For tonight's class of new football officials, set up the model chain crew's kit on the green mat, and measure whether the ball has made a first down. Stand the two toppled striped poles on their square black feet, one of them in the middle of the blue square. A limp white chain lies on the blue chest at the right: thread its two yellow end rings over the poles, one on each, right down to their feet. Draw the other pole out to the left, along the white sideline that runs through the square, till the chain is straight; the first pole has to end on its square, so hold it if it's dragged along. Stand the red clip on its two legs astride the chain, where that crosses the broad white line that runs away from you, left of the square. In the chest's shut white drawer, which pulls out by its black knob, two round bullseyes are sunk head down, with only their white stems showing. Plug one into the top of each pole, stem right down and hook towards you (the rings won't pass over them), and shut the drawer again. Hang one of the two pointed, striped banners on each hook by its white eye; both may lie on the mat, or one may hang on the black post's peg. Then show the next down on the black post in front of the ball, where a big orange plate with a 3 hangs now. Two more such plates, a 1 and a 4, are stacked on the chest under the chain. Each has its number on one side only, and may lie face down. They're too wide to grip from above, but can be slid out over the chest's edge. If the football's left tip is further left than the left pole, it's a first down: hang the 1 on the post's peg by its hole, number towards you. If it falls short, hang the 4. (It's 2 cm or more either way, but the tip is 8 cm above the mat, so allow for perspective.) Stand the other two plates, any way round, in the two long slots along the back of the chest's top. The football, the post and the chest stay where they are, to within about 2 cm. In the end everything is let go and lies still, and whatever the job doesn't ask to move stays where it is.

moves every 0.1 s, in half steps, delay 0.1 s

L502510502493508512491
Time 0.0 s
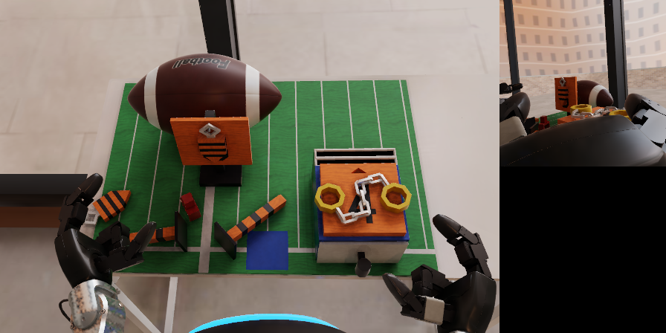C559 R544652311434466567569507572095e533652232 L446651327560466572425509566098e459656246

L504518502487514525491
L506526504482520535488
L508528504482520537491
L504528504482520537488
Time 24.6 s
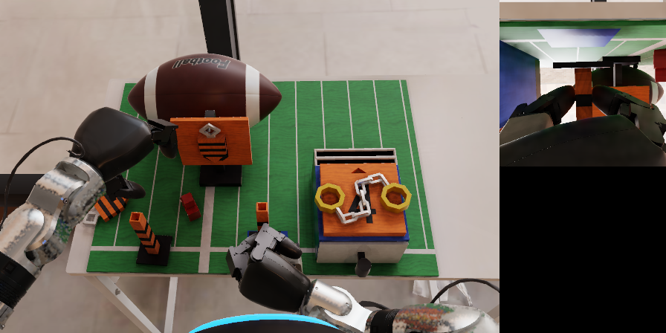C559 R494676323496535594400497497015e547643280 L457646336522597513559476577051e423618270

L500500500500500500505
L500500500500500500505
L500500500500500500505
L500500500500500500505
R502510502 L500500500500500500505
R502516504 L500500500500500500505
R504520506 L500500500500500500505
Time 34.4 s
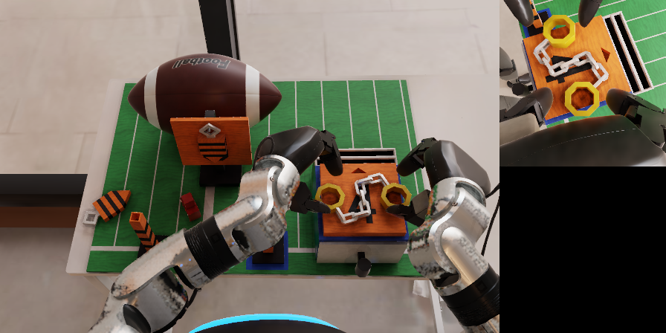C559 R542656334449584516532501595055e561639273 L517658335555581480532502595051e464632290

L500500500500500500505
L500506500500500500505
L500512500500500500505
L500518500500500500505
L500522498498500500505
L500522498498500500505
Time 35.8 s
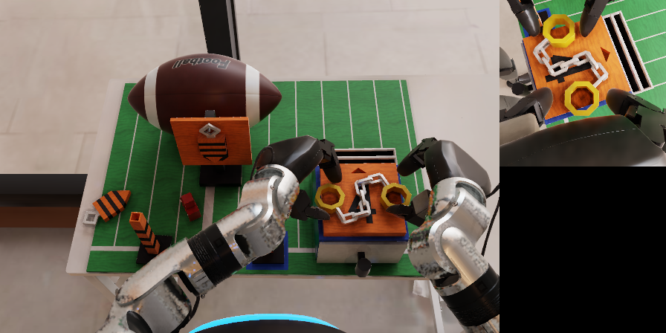C559 R542656334449584517532501595055e561639273 L517663335555581480532502595051e465635289

L498512496500500500505
L500500500500500500505
L500500500500500500505
L500502500500500500505
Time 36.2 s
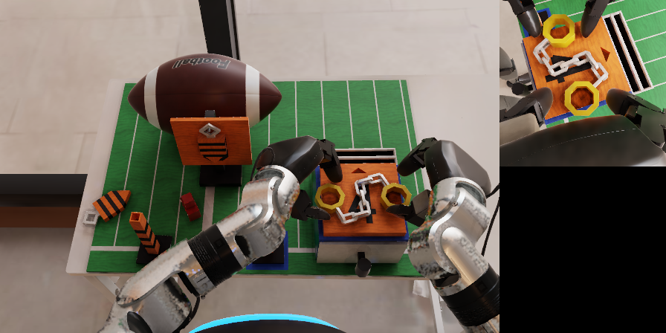C559 R542656334449584517532501595055e561639273 L517664335556581481532500595052e465635288

L500502500500500500505
L500502500500500500505
R498506500 L500502500500500500505
R500512500 L500502498500500500505
R500516500 L500502498500500500505
R500518500 L500502498500500500505
R498516500 L500502498500500500505
R498516500 L500502498498500500505
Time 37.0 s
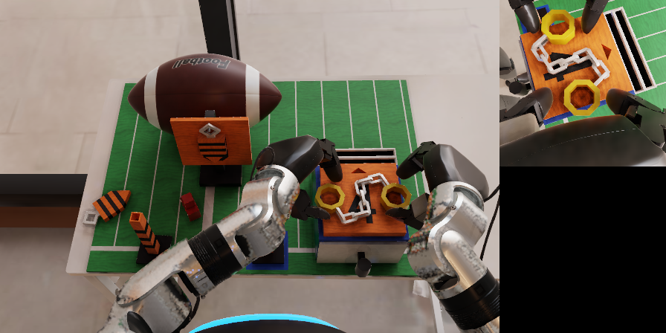C559 R542659334449584517532501595055e560640272 L517664336556581481532500595052e465635288

R498518502 L498502498498500500505
R498520500 L500502500498500500505
R498518500 L500500498500500500505
R498514500 L498502500500500500505
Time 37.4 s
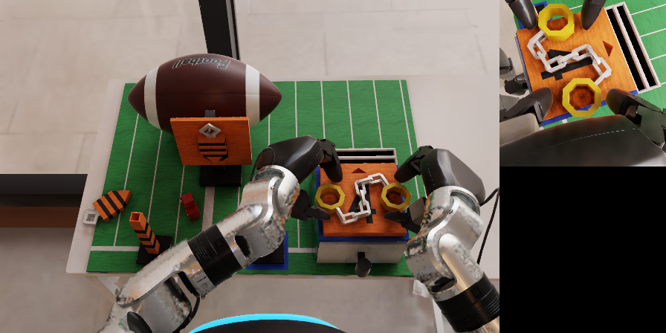C559 R542661334449584517532501595055e559642271 L517664335556581481532500595052e465635288

R498510500 L500500500500500500505
R498510500 L500500500500500500505
R498510498 L500500500500500500505
R500500500500500500500 L500500500500500500505
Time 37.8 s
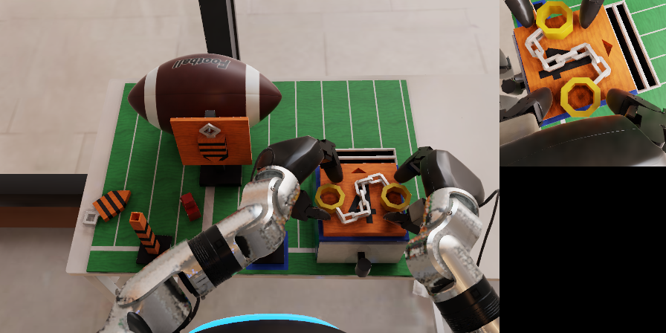C559 R542662335449584518532499595056e559642271 L517664335556581481532500595052e465635288

L500500500500500500505
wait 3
R496500498498500502500 L498502496498500502500
R494500496496500502500 L498502492496500502500
R494500496496500502460 L498502492496500502460
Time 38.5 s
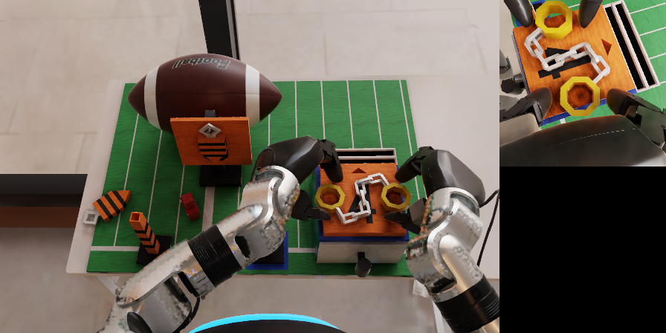C559 R542662334449584518533500594056e559642271 L517664335556581481532500595052e465635288

R494500498498498502460 L500500494498500502460
R496498500500498502460 L500500496498500500460
R496498502500498502465 L500500498500500500465
R496498500500500502465 L500500498500500500465
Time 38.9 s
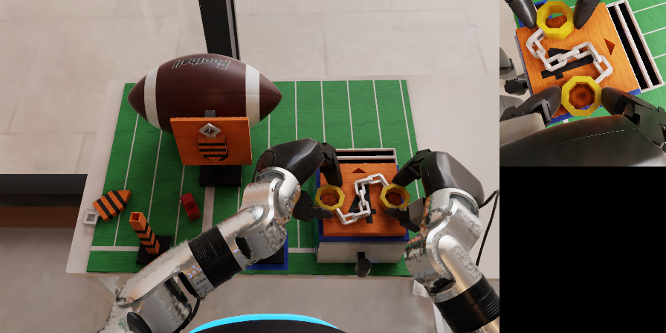C559 R542662334449584516533501595039e559642271 L517664334555581480532502595039e465635288

R498498502500500500465 L500500500500500500465
hold
hold
R500496500 L500494500
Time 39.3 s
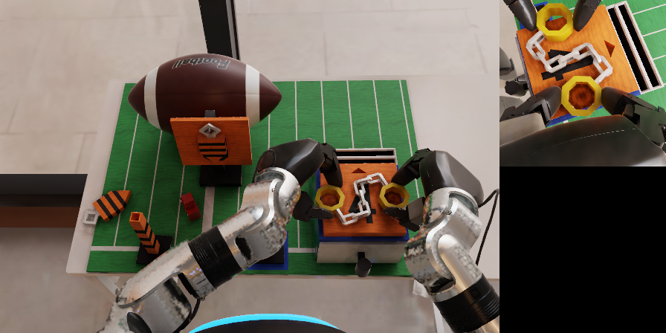C559 R541662334448584516533501595039e559642271 L517664334555581480532502595039e465635288

R500492500 L500490500
R502488494 L498486502
R504488490500498500490 L498484506
R511490476500494500490 L495486512502496500490
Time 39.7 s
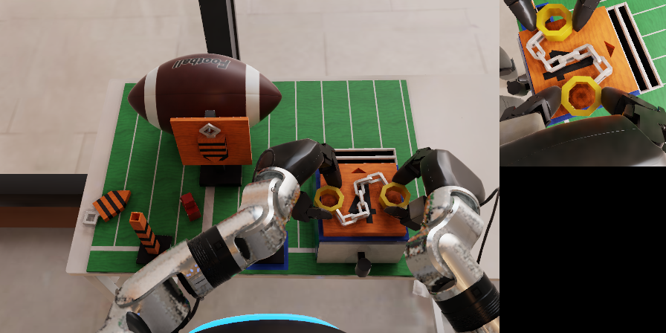C559 R541661334448584516532502595039e560641271 L517663334555581479532503595039e465635288

R516496465500492500490 L493488518502492498490
R518496457502490500490 L489490522500490498490
R518494455502488502490 L487492525502490498490
R520492455502488502490 L487492525502490498490
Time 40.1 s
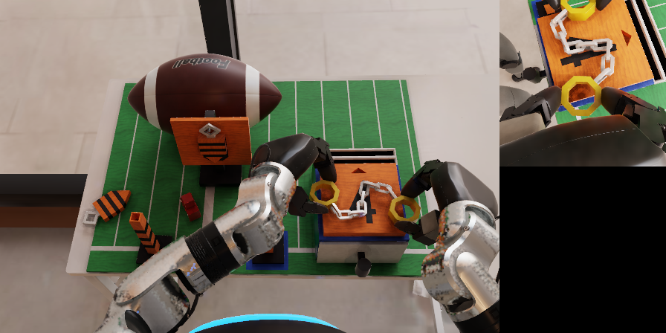C559 R544661327448585513528503596039e563641265 L515663336555581481528503596039e464634289

R520490457504488502490 L489492524502490498490
R518490463504484500490 L491490522502486498490
R516490467504480500490 L491490520502484500490
R513490475504476500490 L493488518502480500490
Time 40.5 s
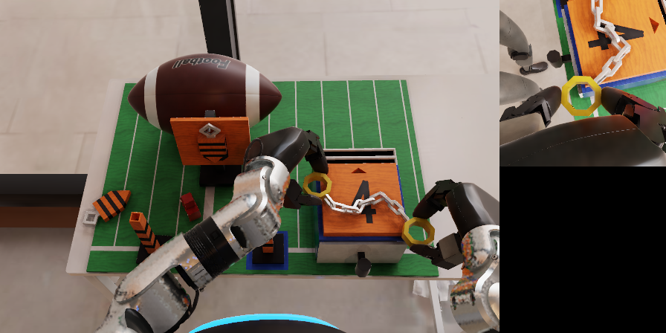C559 R548661319447584508520503598039e567640256 L513663339557581484522504598039e465634289

R511490478504472502490 L493488516504476500490
R509488484502470500490 L493486514504474500490
R511490486500472500490 L491486514504474500490
R509486488500472500490 L492484510502474500490
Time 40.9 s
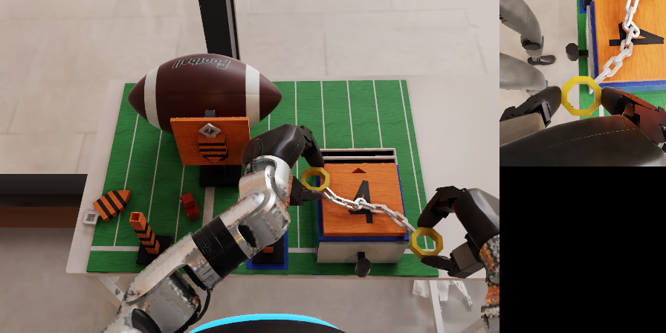C559 R549659316446584500503501600039e570637251 L512662341558581492509504600039e468634289

R509486488500474502490 L494480510504474502490
R502474492500478502490 L490470506504478502490
R498466494500482502490 L486460505504482502490
R482456501500484502490 L470450499504486500490
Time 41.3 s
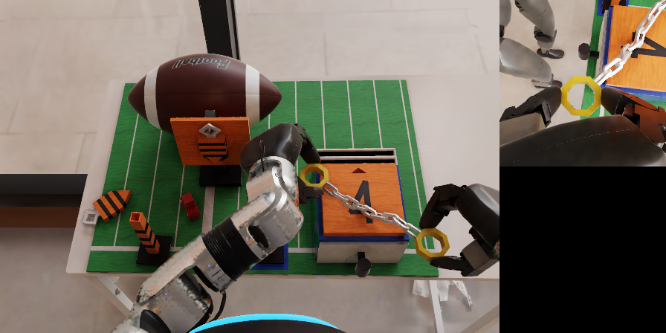C559 R550656314447585492488501599039e572634251 L511659341559581499496504600039e470633289

R466450506502482500490 L454448494504484500490
R448460510500478500490 L435456487504482500490
R438476507496476502490 L431464481502482500490
R444488505496478502490 L437476483502484500490
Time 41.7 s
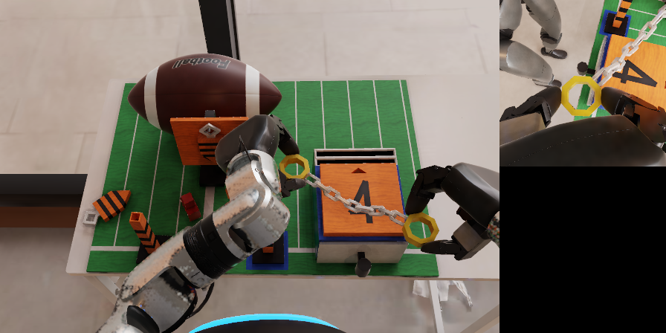C559 R543647316449585488475499597039e573632256 L503652340558581506486503599039e466633290

R444494507494478500490 L437484481502482500490
R440498509496476500490 L429486481504480502490e491542470
R444500509496476500490 L422478490510476506490
R444508509494476500490 L422478490510478506490
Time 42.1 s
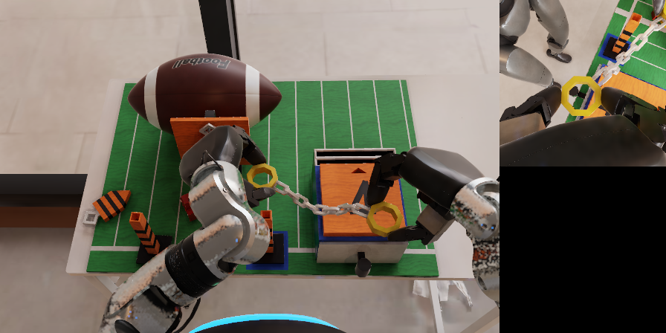C559 R531645318451584479460499592039e571631265 L491651335559580509476506597039e461637286

R439508513496476500490 L422484488506478502490
R445508512496478500490 L431490487506480500490
R445508512496478498490 L429488487506480500490
R441506515498476498490 L427490485504480500490
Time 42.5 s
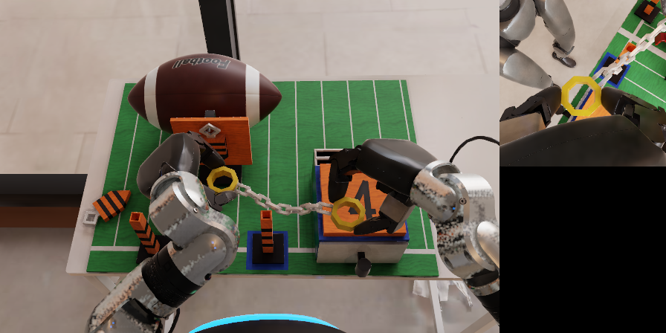C559 R520645320454584471446500584039e567632273 L479649333556581517465504594039e455640283

R445504516498478500490 L431492487504482502490
R445508514498478498490 L431494485504482500490
R441508515498476498490 L427496483502480500490e482522465
R449506514498480498490 L437496485502482500490e493526468
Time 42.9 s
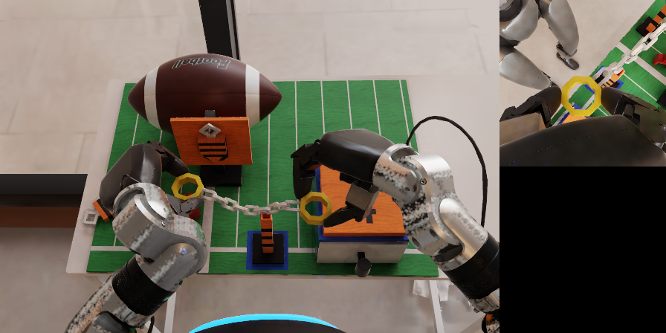C559 R510645322459584464434500575039e561632281 L467649330554581524455503589039e449642279

R457514510498482500490 L443500487504484502490
R464518508498484500490 L444502489504486504490
R462516508500484500490 L453508488502488502490
R478508509502492500490 L472504493502494500490e511518480
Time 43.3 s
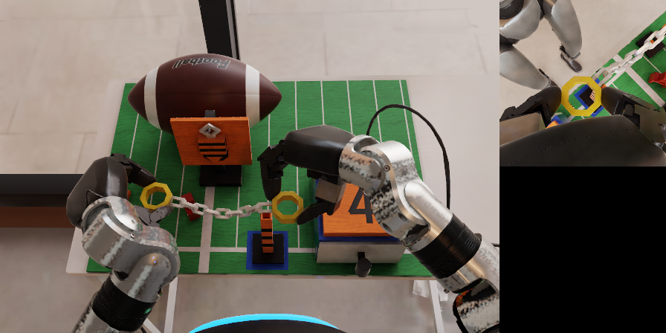C559 R501647324464584458426501567039e555632286 L457650327551581529447503585039e447645274

R482508507502494500490 L478508495502494500490e521522479
R484508505502494502490 L478508495502494502490
R480510505502494502490 L470508495502494506490
R484508505502496502490 L480508493500496502490
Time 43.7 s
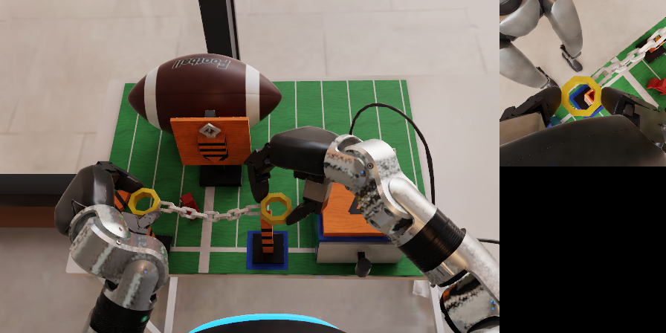C559 R498650324467584457423502563039e552632287 L453651326550580532444503583039e449648270

R484506505502496500490 L482508495e509510486
R490502504 L488506495e514510491
R490502504500496502490 L488506495500498502490
R488502503500496502490 L484506495
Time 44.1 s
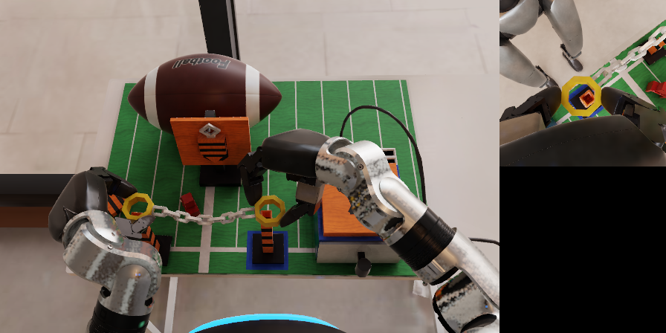C559 R496651324468584456421502561039e550633288 L451652325550580532442503582039e449650268

R486502505 L488508495500498502490
R490498504 L494506498
R494496504 L496502498
R496494504
